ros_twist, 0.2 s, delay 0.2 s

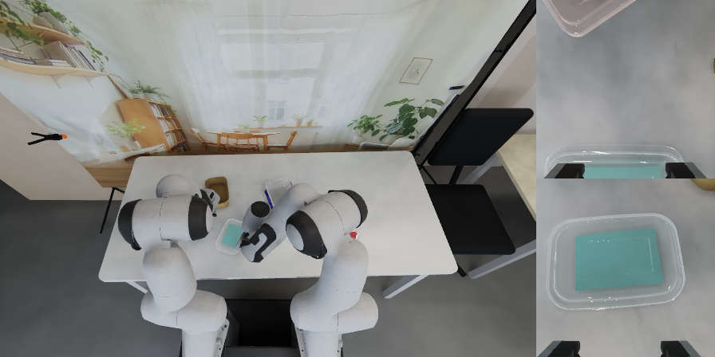R 351 69 90, 8 23 -97, 91 -41 -2, 48. L 418 243 84, -8 -26 -96, 94 -33 1, 47. Camera -148 -40 1255, 57 2 -82, 2 -100 -1

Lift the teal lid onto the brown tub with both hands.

right_twist: {linear: {x: -0.004, y: 0.000, z: -0.004}, angular: {x: -0.01, y: -0.02, z: 0.03}}
right_gripper: {position: 0.050}
left_twist: {linear: {x: -0.004, y: -0.003, z: -0.004}, angular: {x: 0.00, y: 0.00, z: 0.00}}
left_gripper: {position: 0.048}
